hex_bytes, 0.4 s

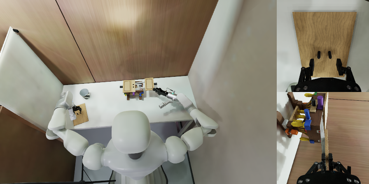R 115 1115 706, -86 11 49, -13 -99 0, 7. L -599 1236 550, 0 100 0, -93 0 -36, 50. Camera 1298, -2 85 52, 100 3 0

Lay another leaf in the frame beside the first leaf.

83A7F8865800800800FFF80080080080080080047A
